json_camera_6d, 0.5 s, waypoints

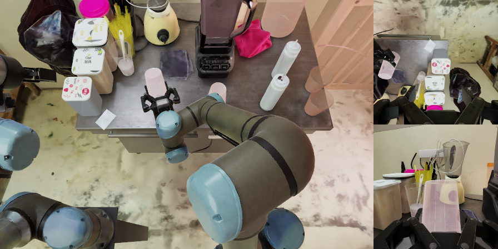R -119 -148 1009, -28 -81 52, 96 -27 10, 72. L -402 -125 704, 2 -8 100, -100 1 2, 88. Camera 1016, -1 -40 -92
{"right": {"position": [-0.119, -0.148, 1.009], "rotation": [-0.054, -0.529, -0.847, 0.958, -0.267, 0.105], "gripper": 0.072}, "left": {"position": [-0.402, -0.125, 0.704], "rotation": [0.011, 0.997, 0.079, -1.000, 0.010, 0.016], "gripper": 0.088}}

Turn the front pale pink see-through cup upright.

{"right": {"position": [-0.116, -0.151, 1.005], "rotation": [-0.844, -0.110, -0.526, 0.484, -0.579, -0.656], "gripper": 0.071}, "left": {"position": [-0.402, -0.125, 0.704], "rotation": [0.011, 0.997, 0.079, -1.000, 0.010, 0.016], "gripper": 0.088}}
